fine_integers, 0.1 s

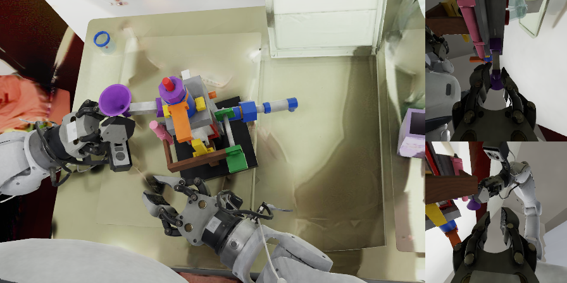R 253 61 186, 47 88 2, -86 47 -18, 22. L 367 123 209, 31 -92 25, 95 32 2, 18. Camera 105 -205 847, 31 25 -92, 11 -97 -23
25324,6071,18634,-9346,12900,7075,2177,36721,12279,20908,8207,11208,-10375,1784

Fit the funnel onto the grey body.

25346,6069,18625,-9353,12891,7075,2170,36820,11800,20597,8214,11243,-10373,0
